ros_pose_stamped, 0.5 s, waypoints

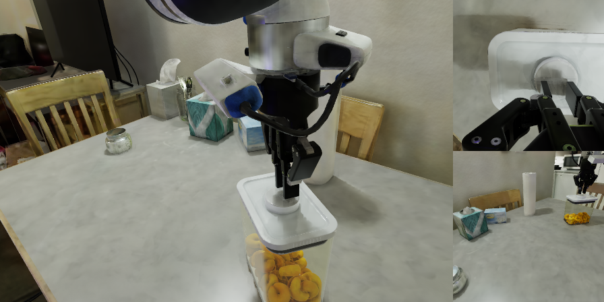R 605 -242 191, 1 -1 -100, 54 84 0, 24. Camera 297 -440 440, 62 63 -47, 68 -73 -7
pose: {position: {x: 0.6048, y: -0.2418, z: 0.1911}, orientation: {x: 0.281, y: 0.960, z: -0.002, w: 0.006}}
gripper: {position: 0.0238}

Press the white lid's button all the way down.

pose: {position: {x: 0.5980, y: -0.2377, z: 0.1739}, orientation: {x: 0.283, y: 0.959, z: 0.000, w: -0.002}}
gripper: {position: 0.0000}
